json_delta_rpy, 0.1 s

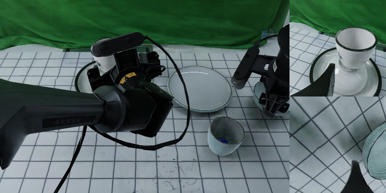R 387 -280 90, 23 -23 -95, 80 -52 32, 42. L 443 70 143, 88 30 -37, 35 -94 7, 97. Camera 20 13 505, 67 0 -74, 1 -100 1

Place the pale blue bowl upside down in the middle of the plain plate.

{"right": {"grip": 0.42}, "left": {"position": {"x": -2.4, "y": -6.6, "z": -5.5}, "rotation": {"roll": -3.4, "pitch": 1.4, "yaw": -1.1}, "grip": 1.00}}
